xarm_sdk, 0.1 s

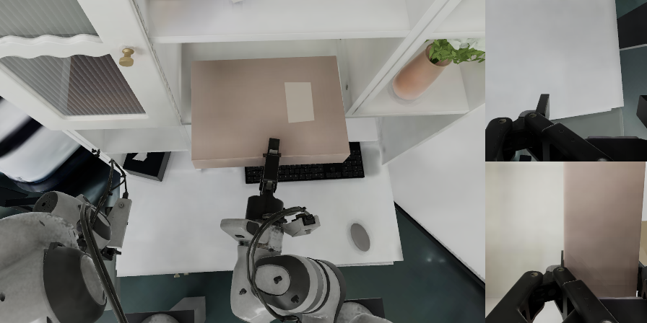R 440 -42 568, 98 -21 -4, -4 -2 -100, 55. L 292 398 164, -19 -22 -96, -98 14 16, 89. Camera 221 53 1290, 26 -4 -97, -6 -100 2
right.set_servo_cartesian([440.1, -42.0, 568.3, -92.2, -1.4, -102.0])
right.set_gripper_position(528)
left.set_servo_cartesian([291.7, 398.2, 164.2, 170.7, -13.9, -96.0])
left.set_gripper_position(850)

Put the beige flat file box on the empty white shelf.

right.set_servo_cartesian([480.4, -39.6, 564.9, -90.4, 0.1, -101.3])
right.set_gripper_position(145)
left.set_servo_cartesian([291.6, 398.3, 164.0, 170.6, -13.9, -96.0])
